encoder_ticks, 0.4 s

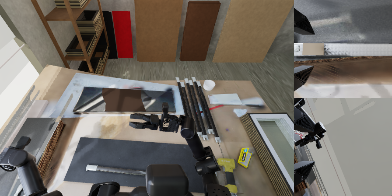R joints -48 -13 25 -109 -77 53 21, 397 172 465, -4 99 13, 92 9 -38, 61. L joints 12 68 46 -65 -37 46 -93, 198 834 172, 8 17 -98, -4 -98 -17, 65. Camera -45 55 1185, 65 3 -76, 5 -100 0
1507,1905,2337,803,1174,2654,2289,61,2189,2824,2568,1312,1628,2572,989,65

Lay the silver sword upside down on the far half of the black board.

1507,1905,2337,803,1174,2654,2289,62,2193,2885,2494,1379,1734,2577,1030,64
